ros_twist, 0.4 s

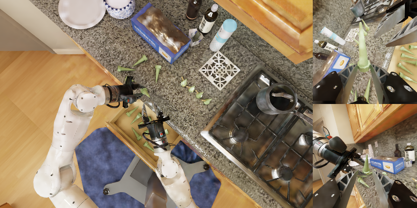R 477 336 158, 68 73 6, 73 -66 -20, 40. L 524 398 134, 55 -49 -68, -83 -23 -51, 30. Camera 397 250 952, 13 7 -99, 51 -86 0

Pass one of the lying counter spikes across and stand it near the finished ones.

right_twist: {linear: {x: 0.062, y: 0.055, z: 0.005}, angular: {x: -0.02, y: 0.06, z: 0.02}}
right_gripper: {position: 0.039}
left_twist: {linear: {x: 0.000, y: 0.000, z: 0.000}, angular: {x: 0.00, y: 0.00, z: 0.00}}
left_gripper: {position: 0.000}
